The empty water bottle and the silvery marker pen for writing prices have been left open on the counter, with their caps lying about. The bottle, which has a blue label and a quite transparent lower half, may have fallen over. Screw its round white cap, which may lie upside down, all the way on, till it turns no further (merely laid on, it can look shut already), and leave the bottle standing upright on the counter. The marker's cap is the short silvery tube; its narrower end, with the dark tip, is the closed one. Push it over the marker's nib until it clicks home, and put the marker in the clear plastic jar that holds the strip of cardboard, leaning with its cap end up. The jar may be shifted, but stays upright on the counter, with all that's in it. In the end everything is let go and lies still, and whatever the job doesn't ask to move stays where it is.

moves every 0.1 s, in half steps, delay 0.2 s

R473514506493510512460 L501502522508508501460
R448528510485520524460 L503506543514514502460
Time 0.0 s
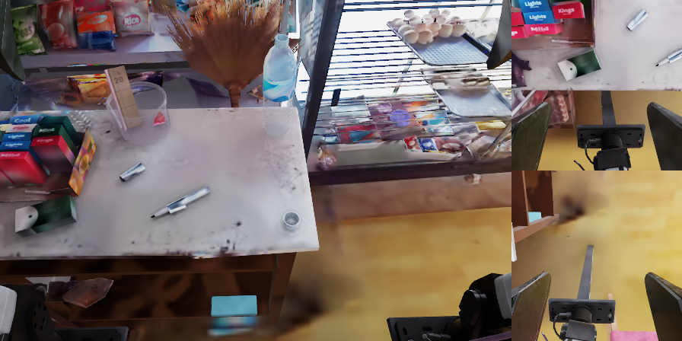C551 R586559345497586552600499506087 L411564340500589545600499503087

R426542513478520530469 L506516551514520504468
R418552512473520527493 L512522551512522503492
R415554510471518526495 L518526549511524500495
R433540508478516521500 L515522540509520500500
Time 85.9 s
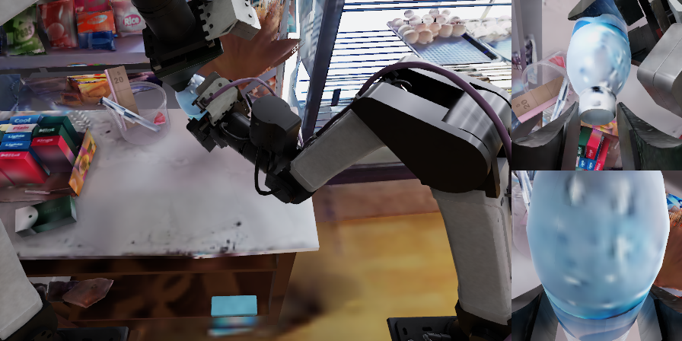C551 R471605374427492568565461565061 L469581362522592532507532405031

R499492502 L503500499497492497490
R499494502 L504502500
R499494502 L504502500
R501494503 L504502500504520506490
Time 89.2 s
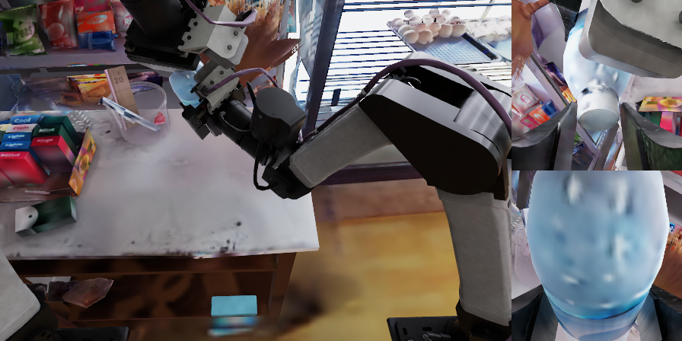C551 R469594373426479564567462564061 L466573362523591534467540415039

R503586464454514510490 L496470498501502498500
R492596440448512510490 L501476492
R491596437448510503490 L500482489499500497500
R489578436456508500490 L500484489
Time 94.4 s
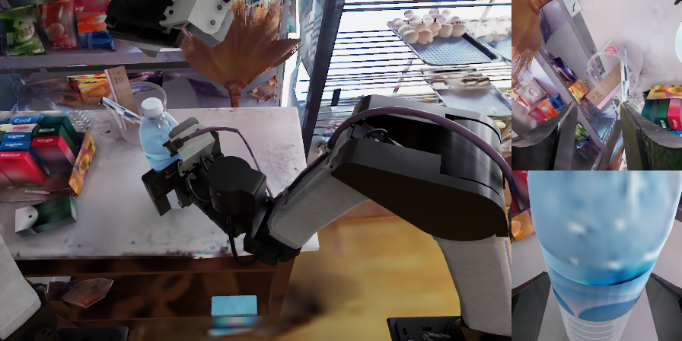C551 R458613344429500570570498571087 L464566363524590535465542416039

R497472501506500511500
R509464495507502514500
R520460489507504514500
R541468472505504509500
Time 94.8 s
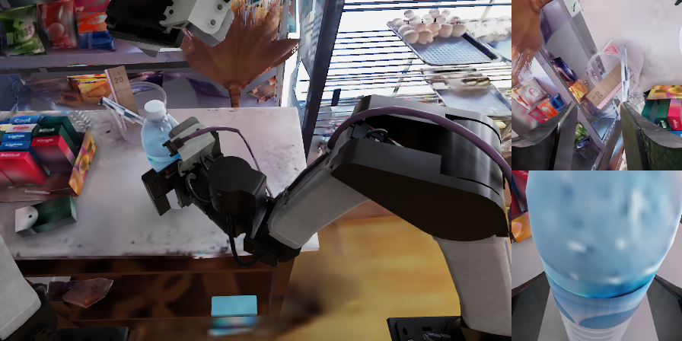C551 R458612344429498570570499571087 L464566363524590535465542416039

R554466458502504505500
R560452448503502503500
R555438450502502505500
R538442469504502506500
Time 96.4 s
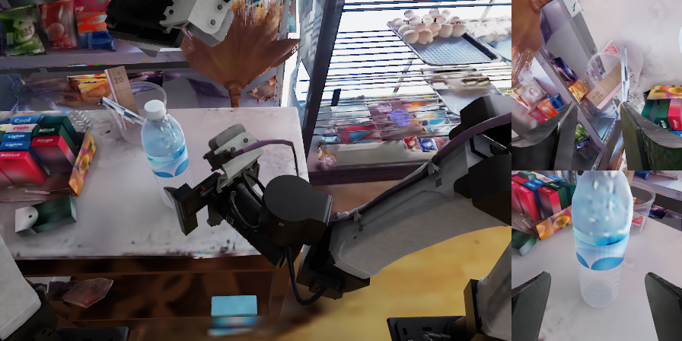C551 R473599328429494570570501572087 L464566363524590535465542416039

hold
hold
hold
hold
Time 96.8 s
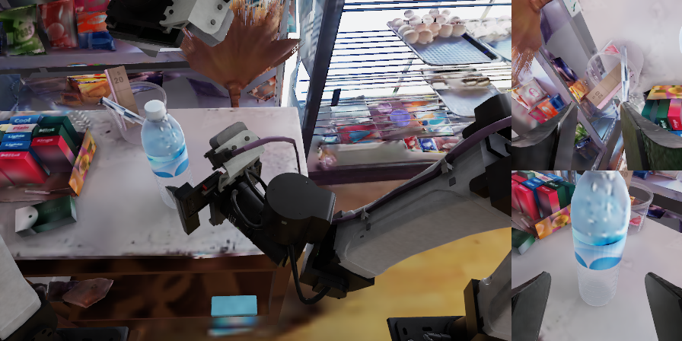C551 R474599328429494570570500571087 L464566363524590535465542416039

hold
hold
hold
hold
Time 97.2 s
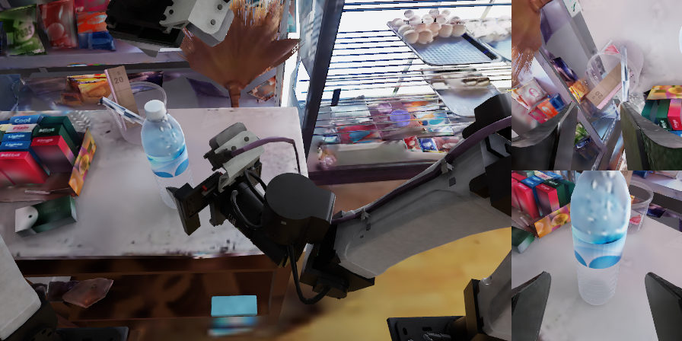C551 R474599328429495570570500571087 L464566363524590535465542416039

hold
hold
hold
hold
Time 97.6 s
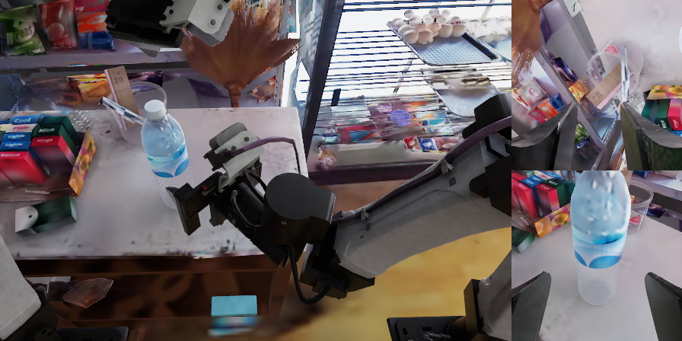C551 R474599328429495570570500571087 L464566363524590535465542416039

hold
hold
hold
hold
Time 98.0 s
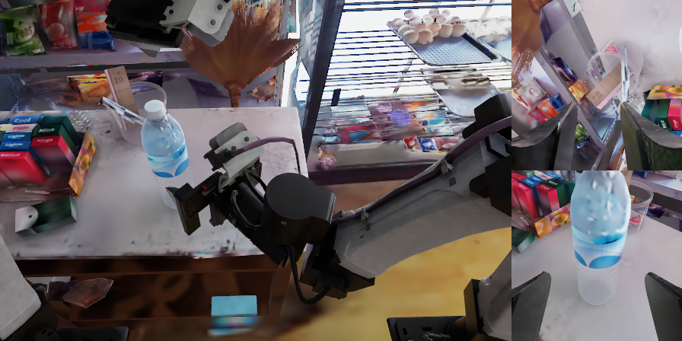C551 R474599328429495570570500571087 L464566363524590535465542416039

done
